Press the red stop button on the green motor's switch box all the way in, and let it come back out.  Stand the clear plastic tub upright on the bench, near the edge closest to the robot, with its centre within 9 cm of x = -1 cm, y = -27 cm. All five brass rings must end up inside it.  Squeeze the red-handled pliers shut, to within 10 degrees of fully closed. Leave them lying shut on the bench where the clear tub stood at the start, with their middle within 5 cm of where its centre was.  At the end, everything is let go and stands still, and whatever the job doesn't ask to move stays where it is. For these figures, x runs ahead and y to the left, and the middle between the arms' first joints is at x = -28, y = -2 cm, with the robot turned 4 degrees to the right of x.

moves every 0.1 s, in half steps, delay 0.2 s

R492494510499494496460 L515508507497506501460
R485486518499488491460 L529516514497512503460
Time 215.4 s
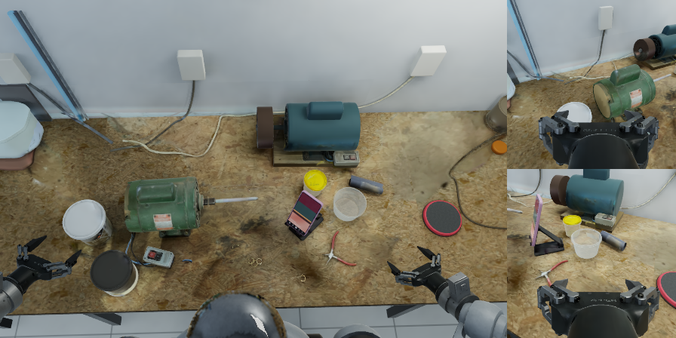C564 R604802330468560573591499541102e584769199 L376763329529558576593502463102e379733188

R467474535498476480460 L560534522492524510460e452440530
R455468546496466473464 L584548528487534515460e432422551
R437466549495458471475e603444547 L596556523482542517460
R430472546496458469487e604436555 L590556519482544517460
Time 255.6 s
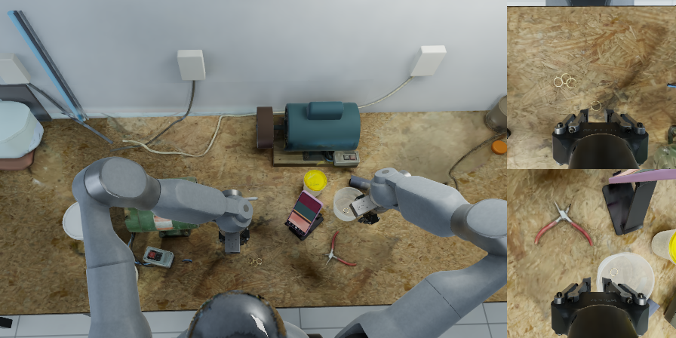C564 R581821362495599511459488591015e611680300 L483830344500600501400500502029e421688335

L497506501499526502500e473532504
R500484500 L503504497500516500500
R501466498 L504502499501512498500
R499458502 L501502498498506499500
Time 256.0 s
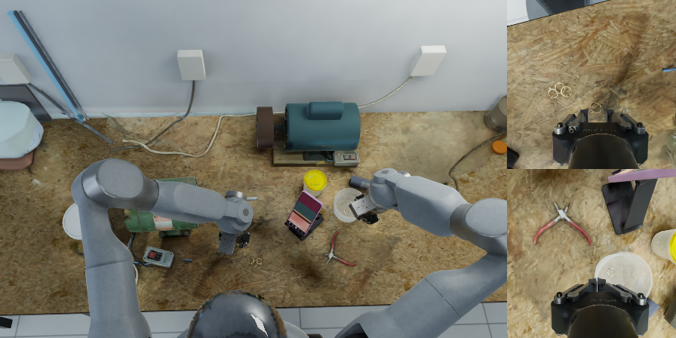C564 R581821363495599511459488591002e611680300 L483831343500600500403500523029e419691335

R497462501 Le477526501
R498478499 Le477524501
R498492499e508504490
Re508508494
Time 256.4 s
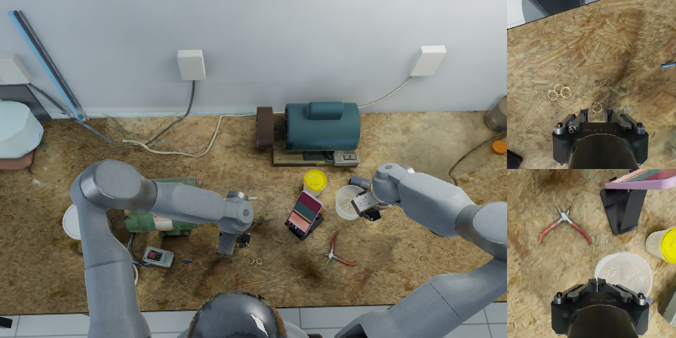C564 R581814363495599511459488591002e612677297 L483832343500600500404500527029e418694335

hold
hold
hold
hold
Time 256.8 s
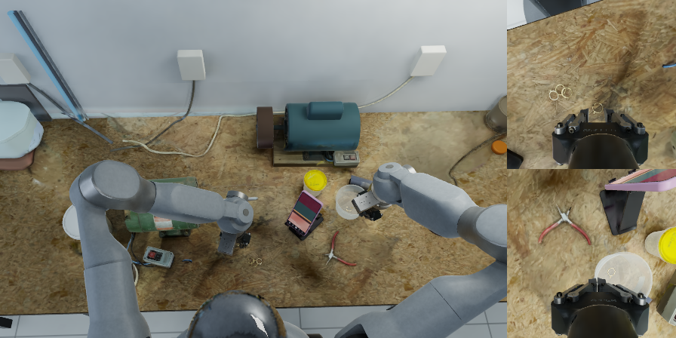C564 R581814363495599511459488591002e613678296 L483832343500600500404500527029e417694335

hold
hold
R496498482500498500499
R491498463500496500499
R475496424500492500499
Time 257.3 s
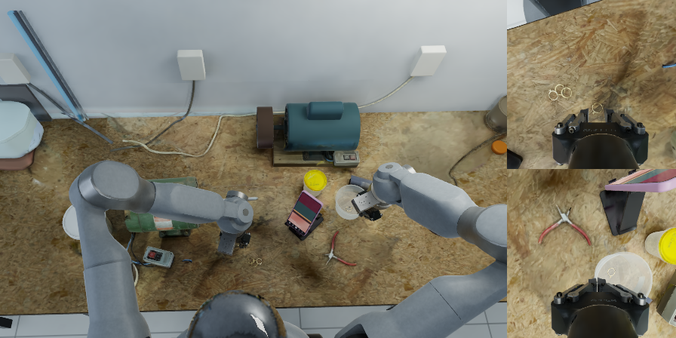C564 R581814362495599511459488590002e613678295 L483832343500600500404500527029e417695335

R461496394500488500499
R440496375499484502499
R430496376499482502499e530508442
R409498388499482502499e518510472
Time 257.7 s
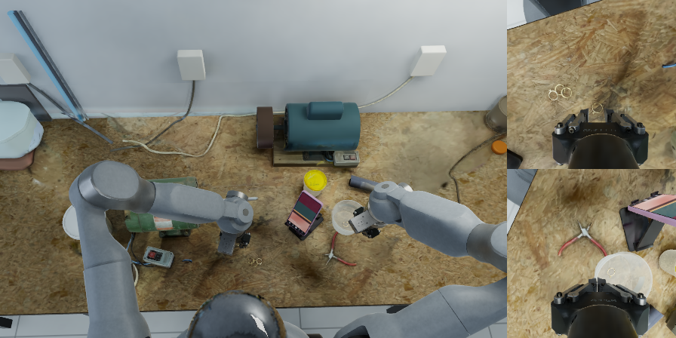C564 R576813347496599511453488588002e617676287 L483832343500600500404500527029e417695335

R395500398499482504499
R384500417499480502499
R379502426497480501499
R399520443497484501499
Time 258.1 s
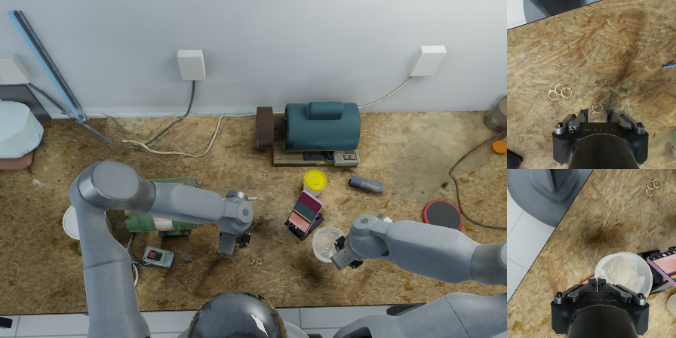C564 R558813326494599511444488582002e619678285 L483832343500600500404500527029e417695335

R426536457497488501499
R462540475498492499499
R485536489
R496524499500500500535
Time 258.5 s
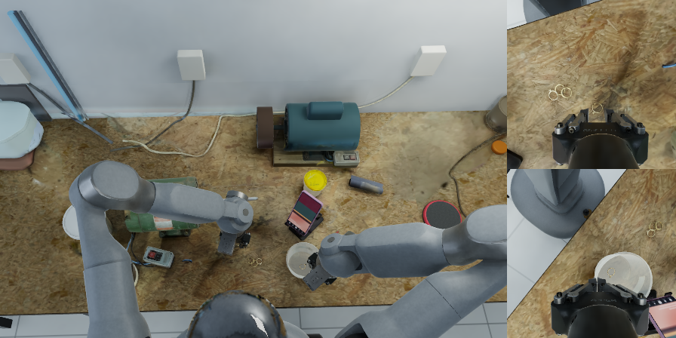C564 R541818317493599510437488576002e611681300 L483832343500600500404500527029e417695335

R499512502500500500535
R501504503500500500528
R501500503500500500510
hold
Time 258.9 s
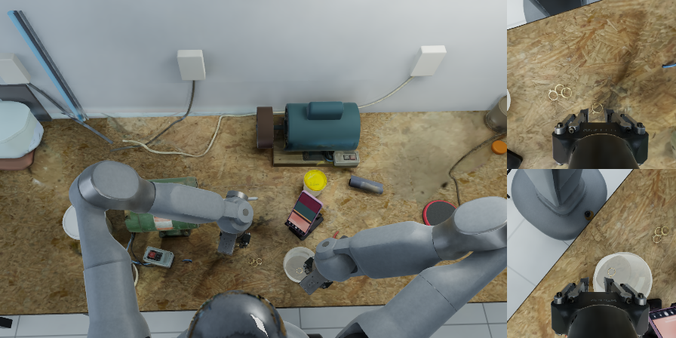C564 R540822316493599509436488576031e609684305 L483832343500600500404500527029e417695335

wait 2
L499502497
L495504496
L495504496
L497506497e483520501
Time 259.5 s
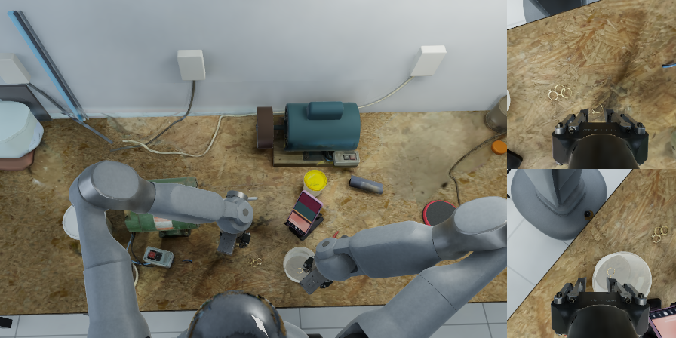C564 R540821316492599509436488576036e609684305 L483832343500600500404500527029e416695335

L499506497e481526500
L501504496
L503502499
L500504500
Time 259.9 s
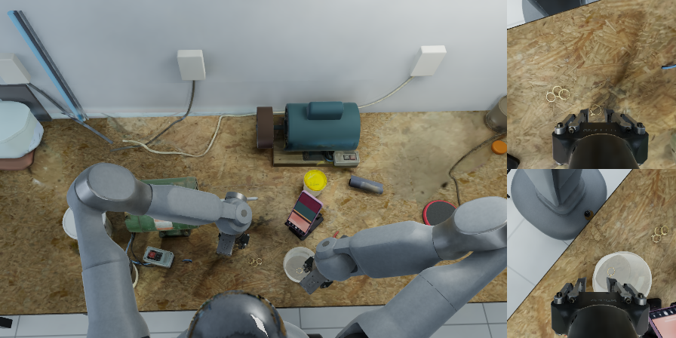C564 R540821316492599509436488576036e609684305 L482833343500600500404500527029e414698335

L500504500
L502504501e490516499
Le489518501
L501504498
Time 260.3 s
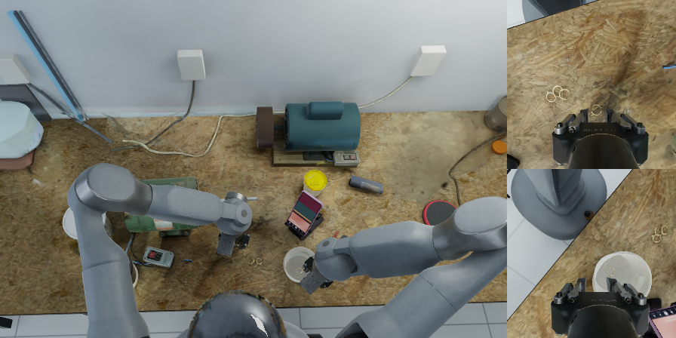C564 R540821316492599509436488576036e609684305 L483833343500600500404500527029e414699335

L500500500
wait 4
L501502498
L499502496
L499502496
L499502496
L499502496
L499502496
L499502496
L499502497
L499502497
hold
hold
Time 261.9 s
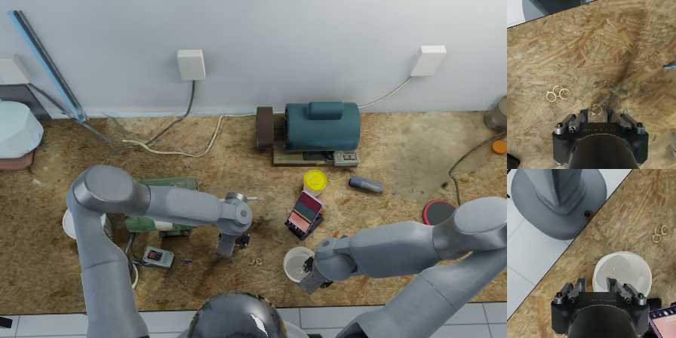C564 R540821316492599509436488576036e609684305 L483833343500600500404500527029e412701335

L499500497
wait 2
L499500497500500500486
L499500497500500500486
L501500498500500500490
L500500500500500500495
L500500500500500500495
